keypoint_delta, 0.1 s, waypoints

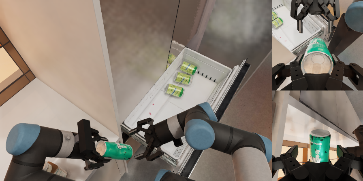R -8 733 233, -84 50 -20, 24 0 -97, 85. L -106 693 204, 60 79 13, 24 -2 -97, 56. Camera 1152, 0 84 54, 100 0 0

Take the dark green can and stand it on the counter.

R500501500499499504501498496 L499496500494501529506499478
